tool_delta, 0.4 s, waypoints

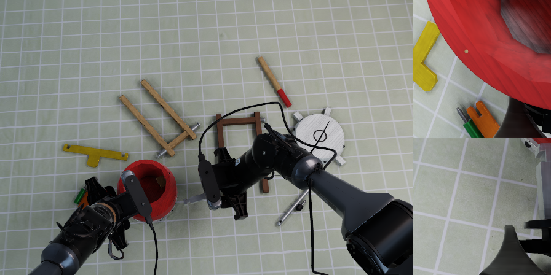R 12 1026 282, -47 87 -13, -28 0 96, 36. L -186 1024 258, 0 92 38, 43 34 -84, 39. Camera 1074, 0 93 37, 100 0 0

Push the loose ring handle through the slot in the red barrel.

R501499500501501500464 L496503491499504510461
